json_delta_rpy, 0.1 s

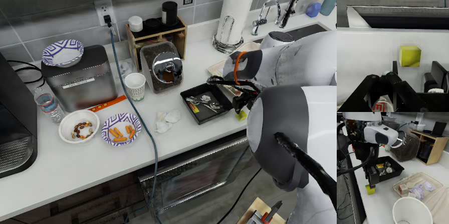R 345 -475 60, 3 0 -100, 34 94 1, 54. Camera 165 112 759, 43 -41 -80, -68 -73 0

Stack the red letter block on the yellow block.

{"arm": {"position": {"x": 4.4, "y": -4.6, "z": 2.4}, "rotation": {"roll": 0.0, "pitch": 0.0, "yaw": -5.0}, "grip": 0.53}}
